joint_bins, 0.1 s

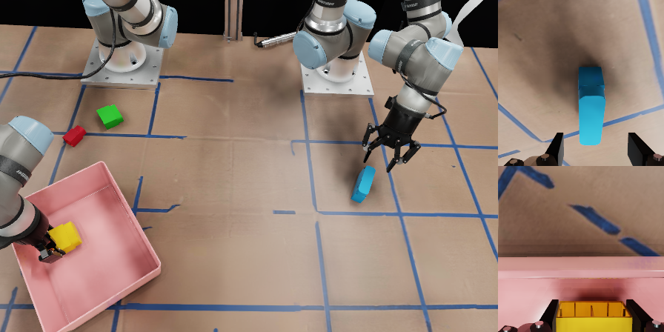R joints 75 -58 95 -128 -90 40, 652 -417 29, 0 0 -100, -83 -56 0, 63. L joints -53 -84 -145 -26 63 -120, 450 396 101, 45 -22 -87, 44 90 1, 60. Camera 877 -5 825, -49 7 -87, 1 100 7

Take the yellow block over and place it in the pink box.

128 128 128 128 128 128 68 128 128 128 128 128 128 175
